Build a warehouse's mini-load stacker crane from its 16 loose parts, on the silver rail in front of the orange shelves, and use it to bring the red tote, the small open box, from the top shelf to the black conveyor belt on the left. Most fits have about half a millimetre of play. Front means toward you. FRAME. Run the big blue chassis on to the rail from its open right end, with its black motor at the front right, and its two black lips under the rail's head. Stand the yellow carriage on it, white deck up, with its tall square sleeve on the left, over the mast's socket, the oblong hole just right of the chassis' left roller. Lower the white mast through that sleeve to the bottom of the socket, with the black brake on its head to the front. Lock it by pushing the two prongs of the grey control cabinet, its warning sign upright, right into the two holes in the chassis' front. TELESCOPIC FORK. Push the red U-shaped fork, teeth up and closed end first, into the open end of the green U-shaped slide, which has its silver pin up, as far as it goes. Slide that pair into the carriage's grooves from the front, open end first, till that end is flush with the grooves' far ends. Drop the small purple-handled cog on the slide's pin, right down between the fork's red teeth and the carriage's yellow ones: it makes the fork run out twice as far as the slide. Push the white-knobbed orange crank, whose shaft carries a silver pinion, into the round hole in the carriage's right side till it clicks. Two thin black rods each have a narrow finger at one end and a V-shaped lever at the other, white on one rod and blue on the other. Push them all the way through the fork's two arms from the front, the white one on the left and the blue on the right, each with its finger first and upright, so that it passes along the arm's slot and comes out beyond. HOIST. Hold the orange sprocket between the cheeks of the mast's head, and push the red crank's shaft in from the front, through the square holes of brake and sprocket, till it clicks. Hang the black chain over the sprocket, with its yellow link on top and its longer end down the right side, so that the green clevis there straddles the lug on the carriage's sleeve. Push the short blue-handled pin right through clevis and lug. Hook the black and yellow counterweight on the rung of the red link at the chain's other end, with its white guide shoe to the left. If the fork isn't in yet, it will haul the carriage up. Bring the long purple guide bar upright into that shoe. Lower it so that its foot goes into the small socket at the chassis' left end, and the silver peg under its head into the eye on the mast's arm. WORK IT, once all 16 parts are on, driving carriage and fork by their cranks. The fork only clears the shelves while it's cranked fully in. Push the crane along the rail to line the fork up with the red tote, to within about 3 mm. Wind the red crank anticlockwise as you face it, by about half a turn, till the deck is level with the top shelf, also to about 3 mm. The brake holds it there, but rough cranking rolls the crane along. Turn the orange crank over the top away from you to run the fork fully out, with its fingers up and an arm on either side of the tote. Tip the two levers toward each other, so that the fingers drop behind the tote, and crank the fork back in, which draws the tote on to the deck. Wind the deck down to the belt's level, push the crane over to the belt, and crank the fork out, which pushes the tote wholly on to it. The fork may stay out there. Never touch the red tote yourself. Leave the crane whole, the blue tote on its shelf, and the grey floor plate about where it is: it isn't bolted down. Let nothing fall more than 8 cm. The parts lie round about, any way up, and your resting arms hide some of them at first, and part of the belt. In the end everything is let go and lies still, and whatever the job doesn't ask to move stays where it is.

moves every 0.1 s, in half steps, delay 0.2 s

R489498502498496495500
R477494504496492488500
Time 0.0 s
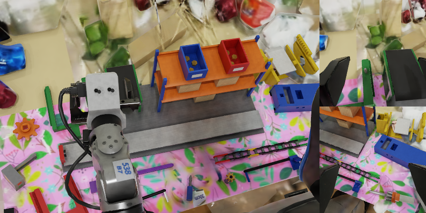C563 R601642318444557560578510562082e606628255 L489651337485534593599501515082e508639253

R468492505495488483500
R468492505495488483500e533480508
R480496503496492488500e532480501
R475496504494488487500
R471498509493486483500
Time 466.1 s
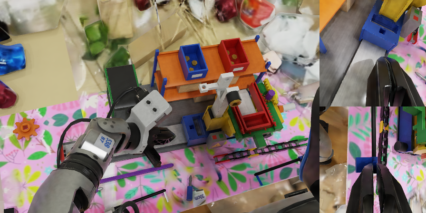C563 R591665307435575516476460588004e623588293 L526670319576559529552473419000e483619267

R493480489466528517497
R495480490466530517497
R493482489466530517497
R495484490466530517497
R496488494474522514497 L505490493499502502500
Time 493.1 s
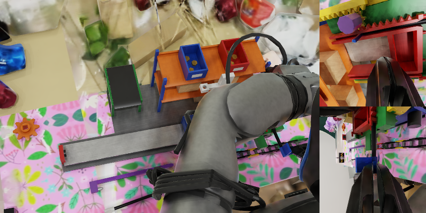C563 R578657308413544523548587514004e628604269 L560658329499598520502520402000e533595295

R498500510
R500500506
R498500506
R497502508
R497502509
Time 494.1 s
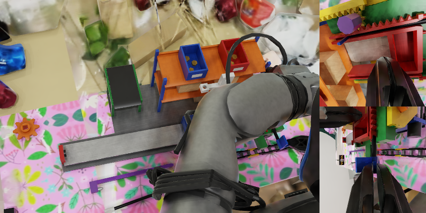C563 R577657312413543524547587513004e627607271 L560658329499598520502520402000e533595295

R500500506
R497500508
R497500508
R498502506
R497502508
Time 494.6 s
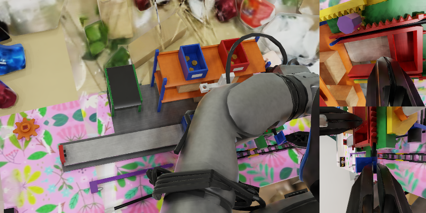C563 R577656314413544523547587513004e626610272 L560658329499598520502520402000e533595295

R497502508
R498502506
R498502506
R497502508e493514502
R498502506e494514500
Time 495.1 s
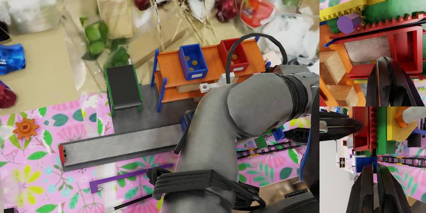C563 R576657316413544523547587513004e625610273 L560658329499598520502520402000e533595295

hold
hold
hold
hold
hold
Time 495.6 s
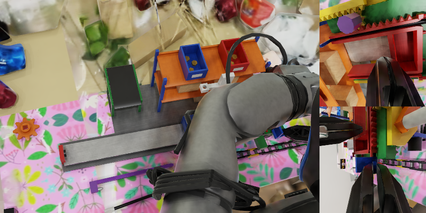C563 R576656317413543524547588512004e624612273 L560658329499598520502520402000e533595295

hold
R497500501
R497500503
R498500506
R499500504
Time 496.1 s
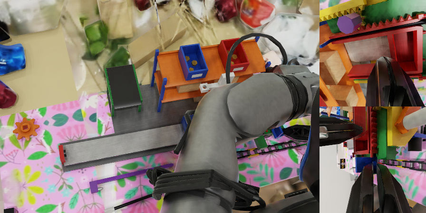C563 R576656317413544523547587512004e624612273 L560658329499598520502520402000e533595295

R499502504
R498502506
R498502506
hold
hold
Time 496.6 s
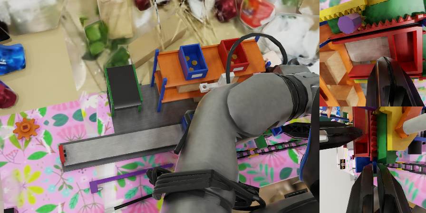C563 R575656318413544523547587512004e624612274 L560658329499598520502520402000e533595295

R500500500
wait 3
R501500498500500500514
R501498496500500500507
R499496497
hold
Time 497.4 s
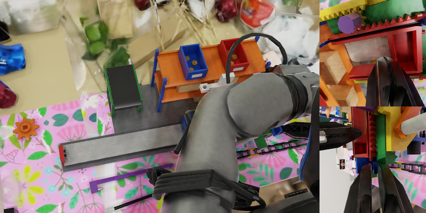C563 R575656318413543523546588512011e624612275 L560658329499598519502519402000e533595295

hold
hold
hold
hold
hold
R512494496 L499500504
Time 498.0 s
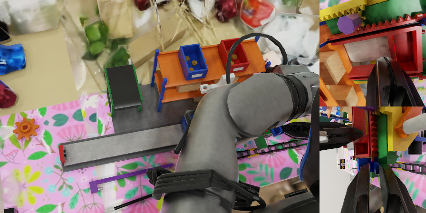C563 R575656318413544523547587512010e624612274 L560658329499598519502519402000e533595295

R521488495 L497500508
R516488497 L497500508
R513484498 L495494507
R518482496 L496486505
R527480495 L496482505
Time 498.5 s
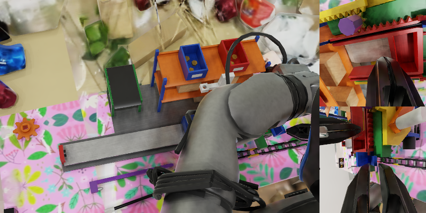C563 R579655317414545522548587512010e625610273 L560658329500598519502519402000e534594295

R524478498 L497482501
R515486501 L498478499
R506492502 L498472499
R501496503 L498468499
L500468500
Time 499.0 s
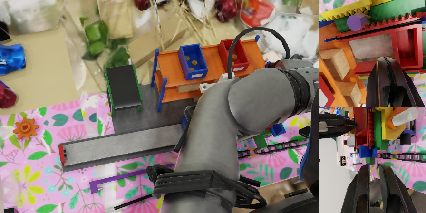C563 R583653316413545523548587512010e627607273 L560654329499598520501520402000e533592295

L505482487495500496500
L506496477494502494500
L508504471492502493500
L512508468492502493500
L512508468492502493500
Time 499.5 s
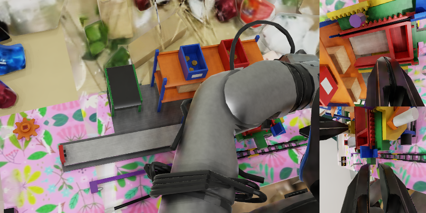C563 R583653316413544523547587512010e627607273 L561651326502599517501517401000e531590296

L508504477494500494500
L510502478494500494500
L511504474493502491500
Re497510497 L513506471489502490500
Re497510497 L513506469489502490500
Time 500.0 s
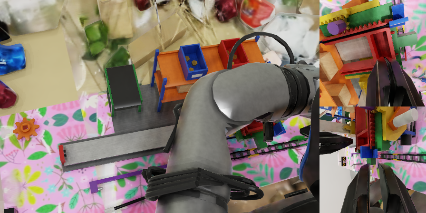C563 R583652316413544523547587512010e627607272 L563653321506599512500512401000e529591297

L516506468491502490500
L511504476495502492500
L511502476493502491500
L513502475491502488500
L516502468490502486500
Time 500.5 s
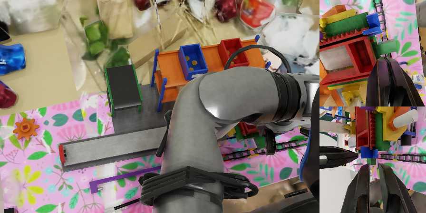C563 R583652316413544523547587512010e626608272 L565655315512599506499506400000e526594297

L518502468490504486500
L519502466490504486500
L516500474491504488500
L517498472490502486500
L517498470492502482500
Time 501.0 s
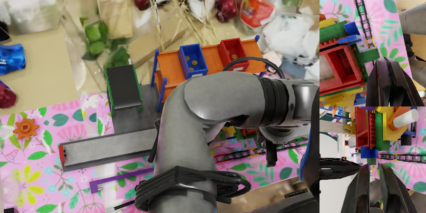C563 R583652316413544523547587512010e626608272 L567657309520598499497500400000e523597297

L519498464490502479500
L522496463490504479500
L523496466490504481500
L521494465491502478526e479532492
L519492464490500475526e472538490
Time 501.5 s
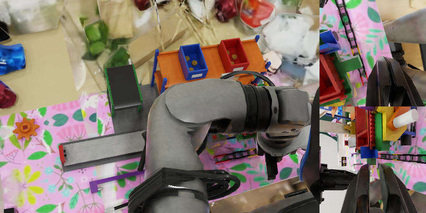C563 R583652316413544523547587512010e626608272 L569658302531595492496493400000e519602297

L519490466492500474517
L517488476496502477500
L512488472496498471500
L506486470496494464500
L506486472497494467500
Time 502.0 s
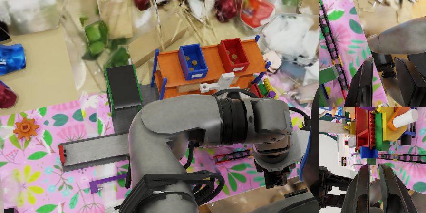C563 R583652316413544523547587512010e626608272 L571659295546588486496486401024e512609294

L501484481501496473500
L493486489504492476500
L482490491506490479500
L483490489506490477500
L484492492507492481500
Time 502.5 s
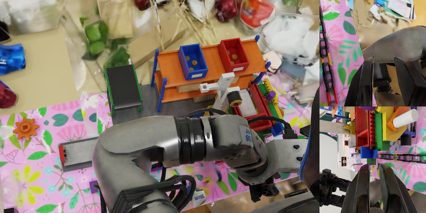C563 R583652316413544523547587512010e626608272 L567660292561579490503485401024e500614288

L483494494505494487500
L478498496505494493500
L477498494505494493500
L477498492505492493500
L477498494505492493500
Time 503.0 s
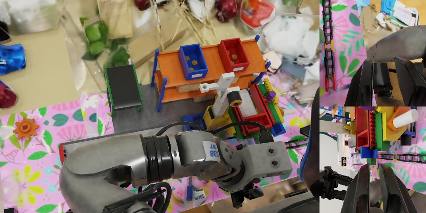C563 R583652316413544523547587512010e626608272 L561661291567574498510488401024e491616281

L477498494505494493500
L483498494504496495500
L486498493503498497500
L482500491503498499500
L476502491504496499500
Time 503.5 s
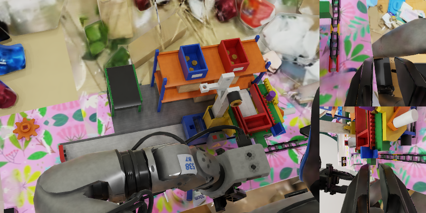C563 R583652316413544523547587512010e626608272 L554662292568574504517490402024e485615275

L476502489504496499500
L476500489504496499500
L476502491504496501500
L477502492504496501500
L480502491502496501500
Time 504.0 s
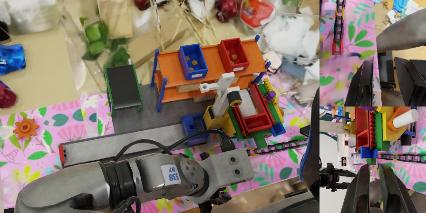C563 R583652316413544523547587512010e626608272 L547664291565575510523493403024e480613270

L478500490502496501500
L478502490501496503500
L476502489503498503500
L476502489503498503500
L474502489502498505500
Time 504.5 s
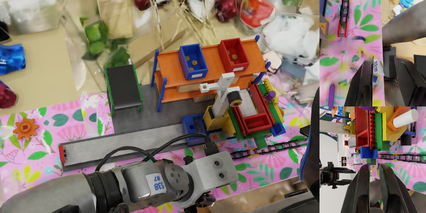C563 R583652316413544523547587512010e626608272 L540665290561578515528496404024e477610266

L477502487501498504500
L477502487501498504500
L479502488501498503500
L479502486501498504500
L478502485500498506500
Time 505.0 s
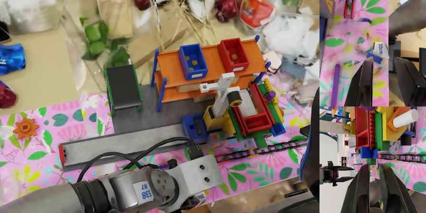C563 R583652316413544523547587512010e626608272 L533666290556581519532500405024e475607262

L476502485500498506500
L472502483499498508500
L474502484500498506500
L476502485500500506500
L476502485500500506500
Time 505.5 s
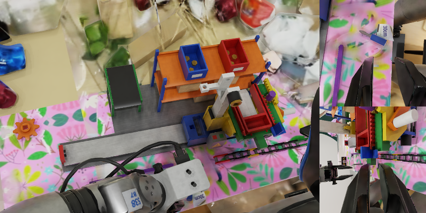C563 R583652316413544523547587512010e626608272 L525667288549584521535503406024e473604258

L478502485498500506500
L478502485497500508500
L478500485497500509500
L472500483498500512500
L471500485498500512500
